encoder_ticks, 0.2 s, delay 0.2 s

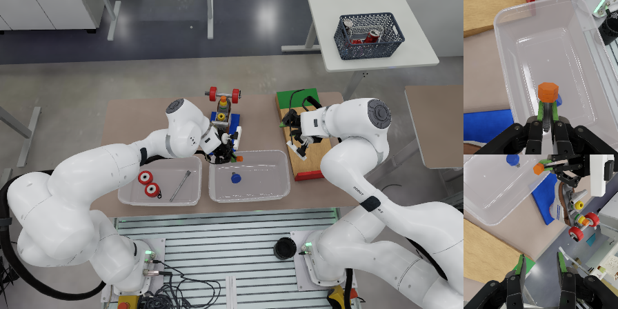R joints 34 -58 -5 -148 4 123 -116, 326 -211 370, 40 40 -83, 42 72 55, 43. L joints -53 -11 8 -136 -40 135 91, 317 -29 171, -16 -53 -83, -96 28 1, 11. Camera -146 5 1179, 43 -3 -90, -5 -100 1
2436,1389,1986,368,2092,3447,730,43,1442,1922,2141,505,1594,3579,3082,11

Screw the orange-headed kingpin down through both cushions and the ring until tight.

2454,1458,2043,393,2112,3496,783,43,1452,1910,2205,552,1531,3459,3229,0
